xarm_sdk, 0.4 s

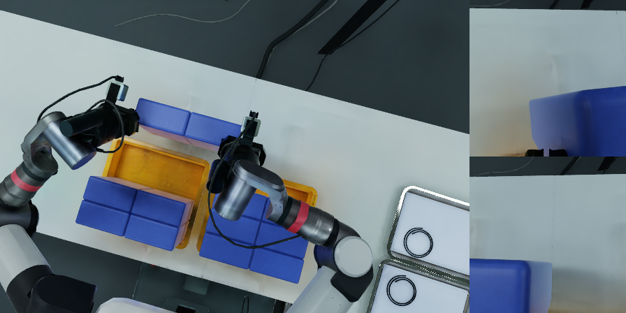R 456 -55 295, 50 8 -86, 2 -100 -8, 0. L 458 263 282, 48 -22 -85, -11 -98 19, 0. Camera 338 -70 1269, 8 3 -100, 26 -97 -1
right.set_servo_cartesian([456.1, -55.1, 294.9, -174.5, -29.7, -1.6])
right.set_gripper_position(0)
left.set_servo_cartesian([458.5, 263.5, 282.3, 167.5, -29.6, -0.4])
left.set_gripper_position(0)

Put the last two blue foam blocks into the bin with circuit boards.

right.set_servo_cartesian([351.0, 20.8, 296.9, -173.1, -29.9, -0.8])
left.set_servo_cartesian([358.0, 322.1, 284.0, 166.3, -29.7, -1.1])
